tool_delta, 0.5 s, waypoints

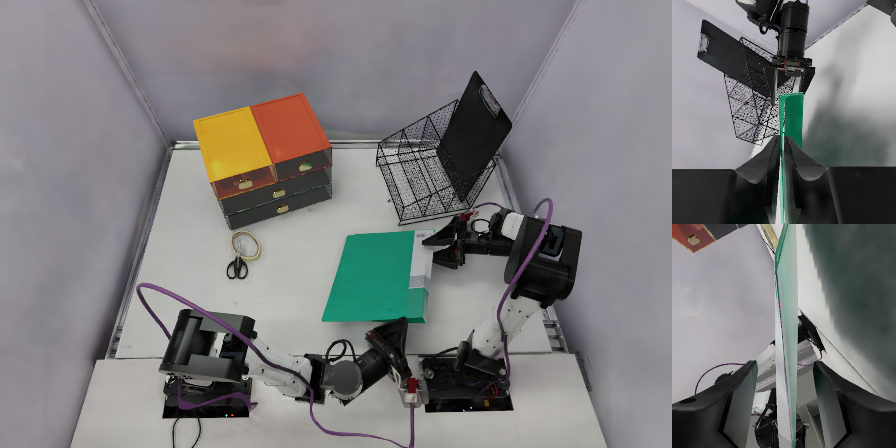R 243 859 457, -91 34 25, 22 88 -41, 48. L 145 779 234, 83 -3 56, 31 85 -42, 2. Camera 970, 0 85 53, 100 0 0

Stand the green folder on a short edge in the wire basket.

R503490507504502495474 L500500500500500500498
